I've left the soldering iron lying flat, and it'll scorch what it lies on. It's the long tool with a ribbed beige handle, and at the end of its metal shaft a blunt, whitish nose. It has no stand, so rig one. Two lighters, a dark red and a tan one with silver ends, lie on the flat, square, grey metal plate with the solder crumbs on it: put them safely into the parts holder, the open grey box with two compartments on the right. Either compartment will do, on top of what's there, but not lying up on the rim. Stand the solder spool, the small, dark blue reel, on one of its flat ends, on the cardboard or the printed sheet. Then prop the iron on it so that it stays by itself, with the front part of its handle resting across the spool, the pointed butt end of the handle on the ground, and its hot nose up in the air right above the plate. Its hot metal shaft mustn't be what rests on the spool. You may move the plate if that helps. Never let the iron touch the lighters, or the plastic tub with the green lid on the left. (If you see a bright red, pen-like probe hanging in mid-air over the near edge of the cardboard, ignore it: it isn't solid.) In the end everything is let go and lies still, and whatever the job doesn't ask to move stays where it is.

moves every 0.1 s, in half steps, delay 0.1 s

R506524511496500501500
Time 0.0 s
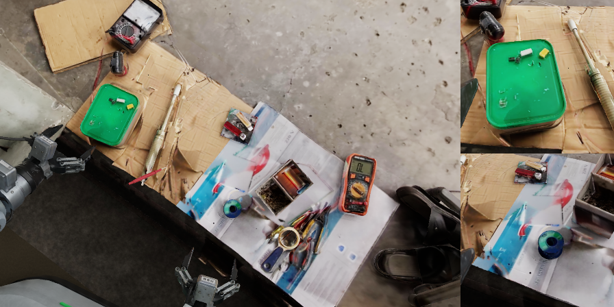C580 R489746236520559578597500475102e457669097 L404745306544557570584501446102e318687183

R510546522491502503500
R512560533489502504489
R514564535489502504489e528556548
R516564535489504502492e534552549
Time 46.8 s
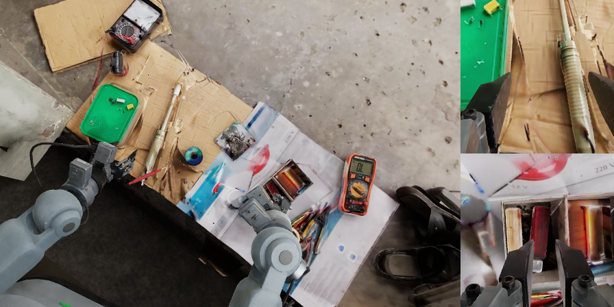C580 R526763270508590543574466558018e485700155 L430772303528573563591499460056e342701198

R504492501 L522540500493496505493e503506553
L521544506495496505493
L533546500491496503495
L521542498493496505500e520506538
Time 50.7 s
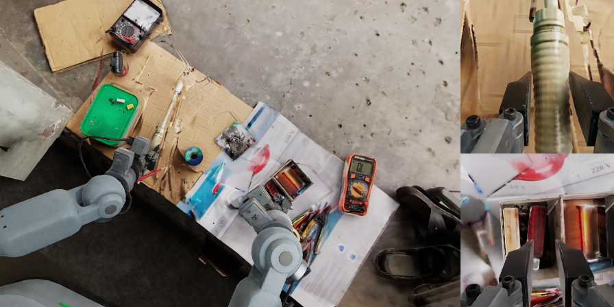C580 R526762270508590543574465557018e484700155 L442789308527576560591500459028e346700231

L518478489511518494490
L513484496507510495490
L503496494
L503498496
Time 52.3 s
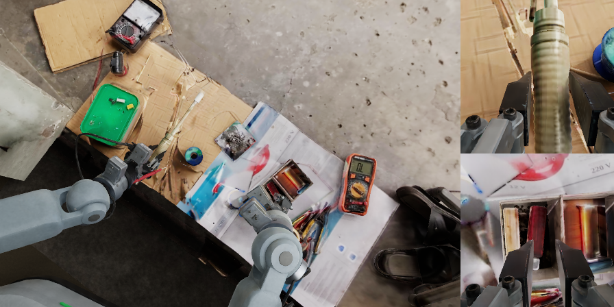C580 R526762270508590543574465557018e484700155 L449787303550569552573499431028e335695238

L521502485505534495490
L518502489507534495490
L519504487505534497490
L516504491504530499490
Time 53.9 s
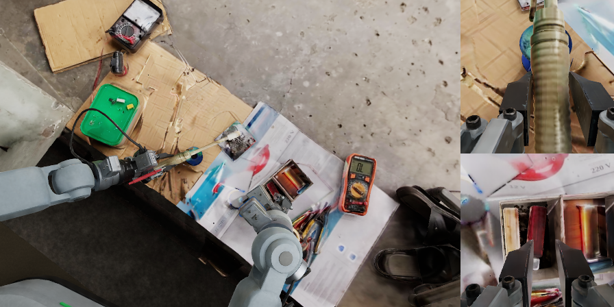C580 R526762270508590544574465557018e484700155 L457788297574562526533501406028e333688250

hold
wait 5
L500508500500500500504
L500516502
L498516502
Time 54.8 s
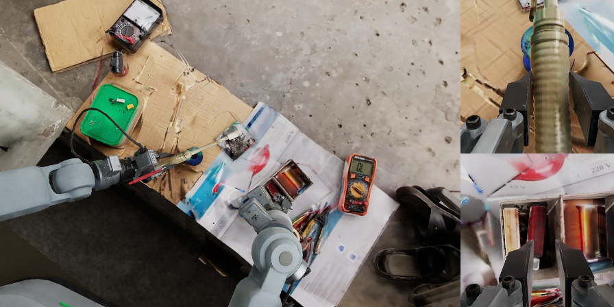C580 R526762270508590543574465557018e484700155 L457789297574562526533501406028e334689250

L498514502
L500514502
L500516500
L498512500
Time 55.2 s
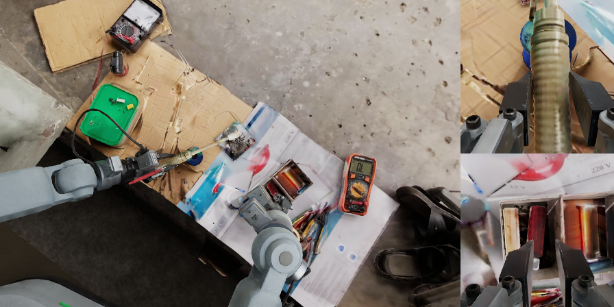C580 R526762270508590543574465557018e484700155 L458792297574561526533501406028e335689250

L498510500
L498508500
L498508500
L498506500
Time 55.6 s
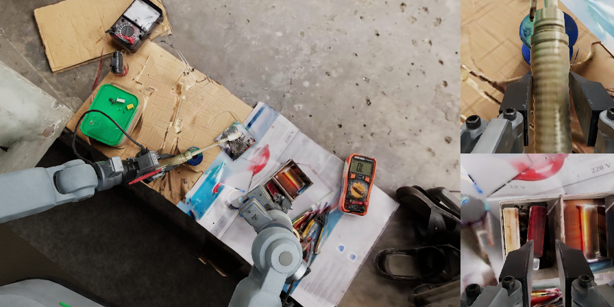C580 R526762270508590543574465557018e484700155 L457793297574562527533501406028e336690250

L500504500500500500522
L500502500500500500522
L498502500498500502517
L496504499498500502505
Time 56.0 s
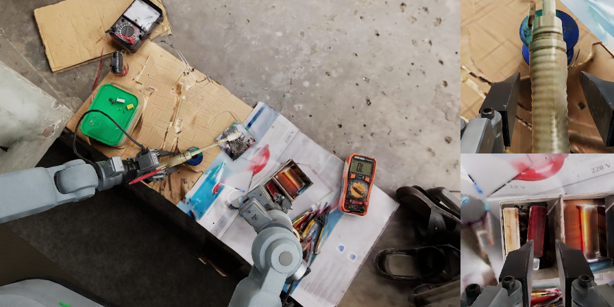C580 R526762270508590543574465557018e484700155 L458793297574562526533501405048e337690250

hold
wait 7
L496490497
L494480497
L493460495502500498506
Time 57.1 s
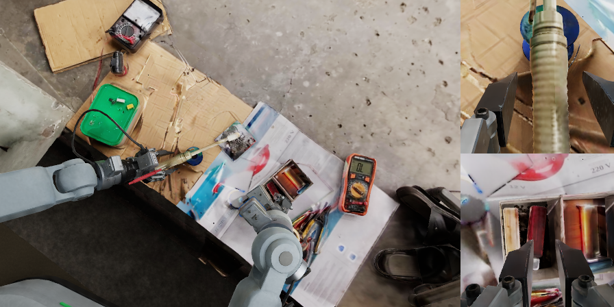C580 R526762270508590544574465557018e484700155 L456791297574562526533501406050e333688250

L491446492500500498506
L490438490500502498514
L492432490500502498511
L494442491500500498514
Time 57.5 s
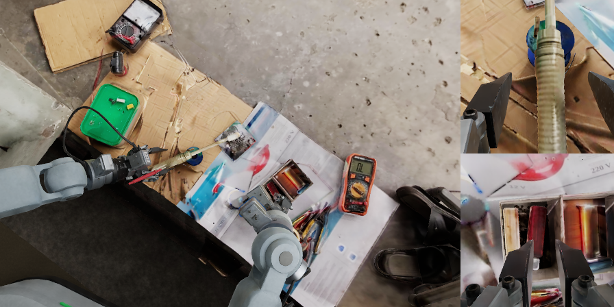C580 R526762270508590544574465557018e484700155 L453782296574563526533501405062e327685251

L496450491500500498509
L499472492500500498505
L503488494
L505498495
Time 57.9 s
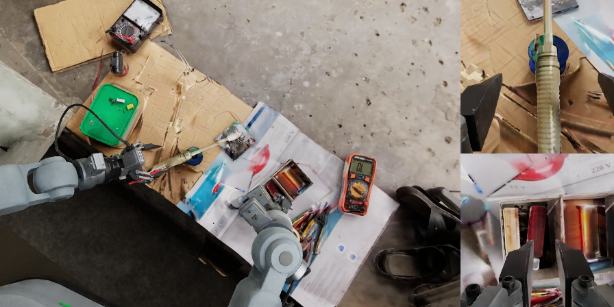C580 R526762270508590544574465557018e484700155 L452776295574562526533501406071e323683251

L505498497
L504498499
L502498498
hold
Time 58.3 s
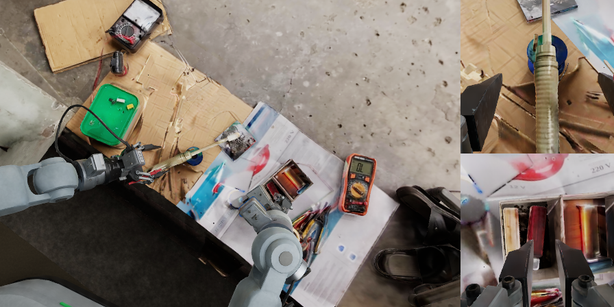C580 R526762270508590544574465557018e484700155 L452776295574562526533501406071e323683251

hold
hold
hold
hold
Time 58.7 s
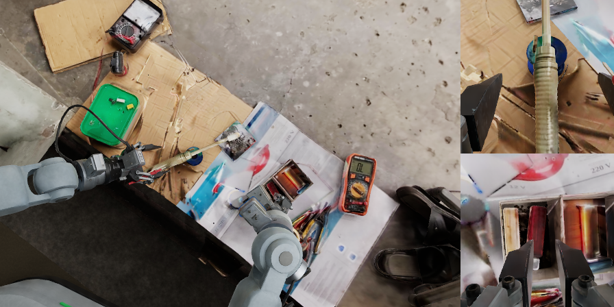C580 R526762270508590544574465557018e484700155 L452776295574562527533501406071e323683251

hold
hold
hold
hold
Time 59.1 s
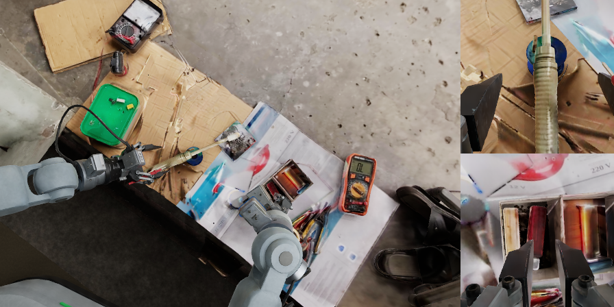C580 R526762270508590544574465557018e484700155 L452776295574562526533501406071e323683251

done
